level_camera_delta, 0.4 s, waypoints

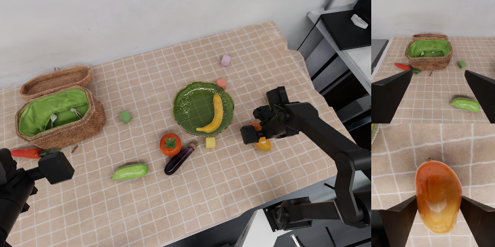R 281 725 241, -9 99 6, 98 7 20, 59. L -344 454 98, -26 62 74, 95 1 32, 86. Camera 756, 0 93 38, 100 0 0

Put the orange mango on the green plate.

R500500500500501499459 L500500500500500500501
